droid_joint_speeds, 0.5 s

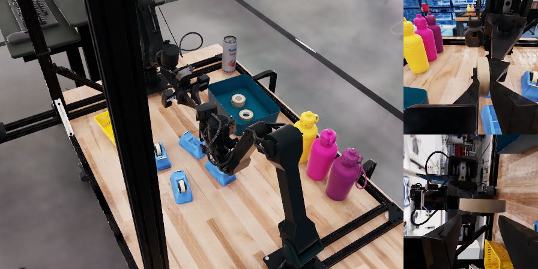R joints 6 114 47 62 17 88, 4 53 152, 21 97 -11, 4 -12 -99, 39. L joints 0 77 15 50 -7 -1, 19 98 155, 11 -97 -22, -99 -11 0, 12. Camera -449 -754 981, 35 62 -70, 87 -49 0

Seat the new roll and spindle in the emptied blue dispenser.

[-0.28, -0.54, 0.10, -1.09, -0.86, -1.25, 0.34, -0.14, -0.04, 0.33, -0.80, -0.16, -0.17, 1.00]
